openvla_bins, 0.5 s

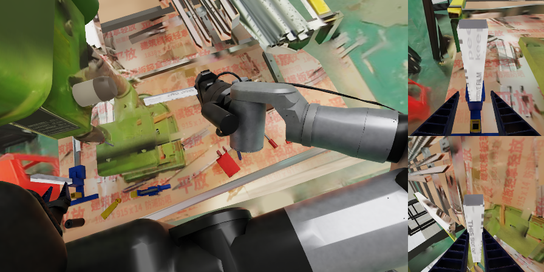R -19 -136 645, -29 -38 88, 23 86 45, 22. L -513 178 758, -18 -71 68, 96 -28 -4, 53. Camera 843, -11 -29 -95

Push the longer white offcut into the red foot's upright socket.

172 105 129 183 167 102 0 129 131 125 128 128 128 133
